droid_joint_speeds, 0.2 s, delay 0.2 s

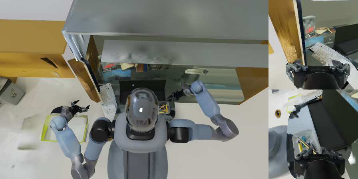R joints -45 23 6 97 20 -23 -73, 369 -253 107, -1 61 -79, 97 -20 -17, 27. L joints 98 -69 -89 -115 -12 28 70, 296 451 169, 76 -31 -57, -38 -93 0, 103. Camera -194 25 1354, 46 1 -89, 3 -100 0

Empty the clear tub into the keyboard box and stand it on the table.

[0.38, 0.08, -0.39, -0.18, -0.06, 0.10, -0.14, 0.75, 0.00, 0.00, 0.00, 0.00, 0.00, 0.00, 0.00, 0.00]
